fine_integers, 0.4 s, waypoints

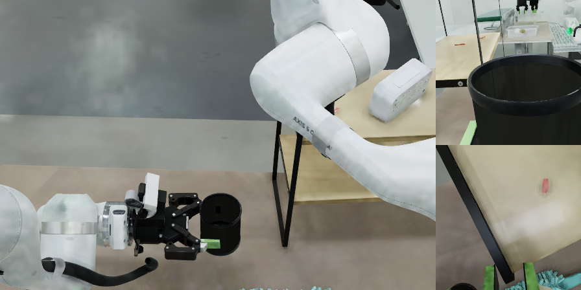R 561 -133 415, 33 -14 -94, -28 -96 4, 25. L 465 16 181, 4 -100 -2, -100 -4 0, 80. Camera -196 -6 1075, 70 3 -71, 4 -100 0
56110,-13250,41526,29758,-4201,5302,2465,46538,1648,18066,12571,-12012,12268,7984

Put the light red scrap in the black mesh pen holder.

60797,-19374,38300,28026,-5414,9736,2392,46552,1644,18066,12573,-12012,12269,3965
